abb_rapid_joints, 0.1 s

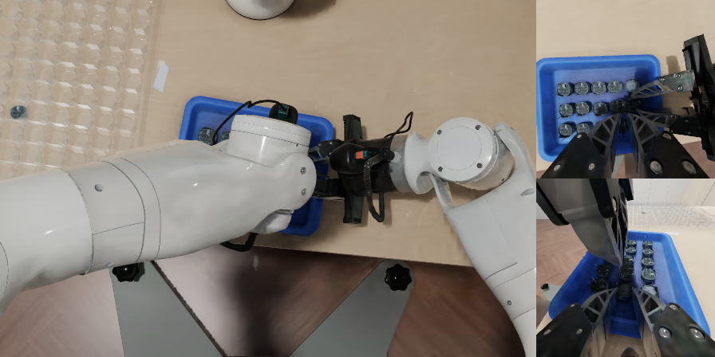R joints -48 -63 36 -54 16 -5 65, 458 -34 17, -2 79 -61, 100 3 0, 26. L joints -6 -77 37 -83 -161 21 44, 448 -2 58, 17 -9 -98, -18 -98 6, 8. Camera 296 19 869, 18 -1 -98, 5 -100 2
T_ROB_R: MoveAbsJ [-48.3,-62.6,35.8,-54.1,15.8,-4.5,65.5], vmax, fine, tool0;
T_ROB_R: g_MoveTo 25.8;
T_ROB_L: MoveAbsJ [-6.2,-77.3,36.6,-83.4,-161.1,20.7,43.7], vmax, fine, tool0;
T_ROB_L: g_MoveTo 8.2;

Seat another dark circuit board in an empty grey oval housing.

T_ROB_R: g_MoveTo 20.9;
T_ROB_L: MoveAbsJ [-4.7,-77.7,34.7,-82.9,-160.3,20.6,45.3], vmax, fine, tool0;
T_ROB_L: g_MoveTo 5.2;
